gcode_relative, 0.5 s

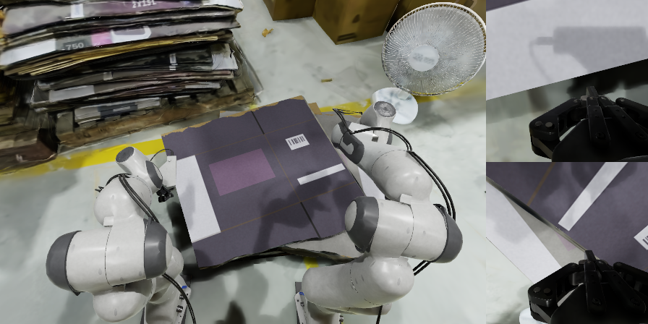R 584 -432 251, 22 -2 -97, 46 88 9, 0. L 365 340 140, 2 -22 -98, -99 -17 2, 0. Camera -96 4 1191, 53 2 -85, 5 -100 1

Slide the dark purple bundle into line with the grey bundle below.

T1 G91 G1 X55.6 Y-12.4 Z-46.9 A2.0 B3.7 C-7.1 S0.4
T2 G91 G1 X1.6 Y-1.8 Z-7.2
